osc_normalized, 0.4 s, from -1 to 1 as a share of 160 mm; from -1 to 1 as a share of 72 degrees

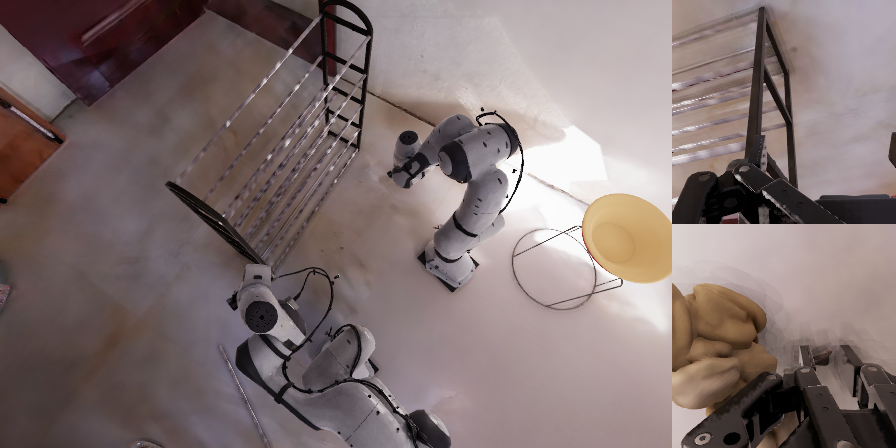R 385 -447 16, -2 -7 -100, 21 98 -8, 25. L 354 353 404, 48 0 -88, 3 100 2, 88. Camera 46 272 1456, 24 -22 -95, -68 -73 0

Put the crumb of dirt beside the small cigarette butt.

[0.001, 0.001, -0.005, -0.002, 0.000, -0.001, 1.00, 0.000, 0.000, 0.000, 0.000, 0.000, 0.000, -1.00]
